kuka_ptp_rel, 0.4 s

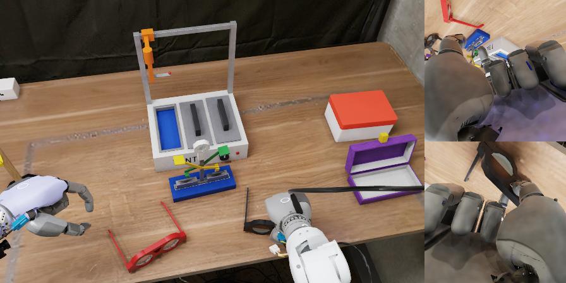R joints -76 -18 -33 -130 -112 -31 57, 390 -135 46, 3 -19 -98, -92 38 -11, 8, tips -57 -152 226, -55 -169 228, -30 -142 132, -9 -144 128, 10 -152 121. L joints 92 69 -24 -108 4 -26 -18, 428 260 190, -7 -41 -91, 98 -19 1, 24, tips -55 155 215, -53 189 216, -24 158 120, -4 160 116, 15 165 107. Camera 37 98 885, 59 -13 -79, -22 -98 0

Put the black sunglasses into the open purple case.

R: PTP_REL {A1 0.65, A2 -0.10, A3 -0.06, A4 -3.44, A5 -1.82, A6 1.33, A7 4.45}
R: GRIP(0.0)
L: GRIP(26.8)
